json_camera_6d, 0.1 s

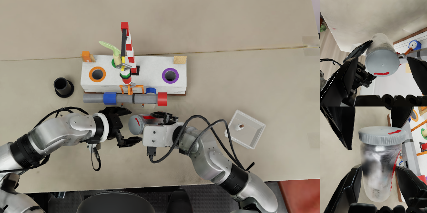R -21 48 857, -64 -20 74, 14 -98 -15, 48. L -67 48 831, 70 0 72, -41 -82 40, 76. Camera 924, 0 -29 -96
{"right": {"position": [-0.021, 0.048, 0.857], "rotation": [-0.758, -0.005, -0.652, 0.136, -0.979, -0.150], "gripper": 0.048}, "left": {"position": [-0.067, 0.048, 0.831], "rotation": [-0.588, 0.570, 0.574, -0.409, -0.822, 0.397], "gripper": 0.076}}

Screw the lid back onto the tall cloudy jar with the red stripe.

{"right": {"position": [-0.020, 0.047, 0.858], "rotation": [-0.762, -0.013, -0.648, 0.147, -0.977, -0.153], "gripper": 0.005}, "left": {"position": [-0.067, 0.049, 0.831], "rotation": [-0.588, 0.569, 0.574, -0.408, -0.822, 0.397], "gripper": 0.080}}
